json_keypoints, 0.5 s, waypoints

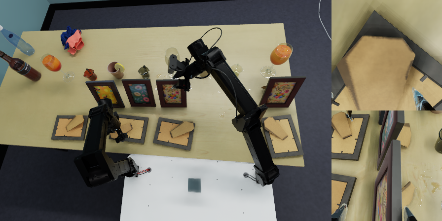R 383 91 193, -14 76 -64, 98 0 -21, 51. L 196 377 36, -4 4 -100, 86 52 -2, 82. Camera -14 11 943, 33 14 -93, 5 -99 -13
{"right": {"points": [399.1, 0.1, 270.3, 347.8, 91.0, 201.0, 417.7, 90.9, 186.0]}, "left": {"points": [201.2, 371.9, 155.3, 239.5, 403.0, 34.7, 152.5, 350.4, 36.3]}}

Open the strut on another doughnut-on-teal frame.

{"right": {"points": [402.9, -6.6, 298.5, 357.4, 90.5, 233.7, 428.3, 91.5, 224.9]}, "left": {"points": [201.1, 371.9, 145.0, 239.4, 403.3, 24.5, 152.8, 350.1, 26.0]}}
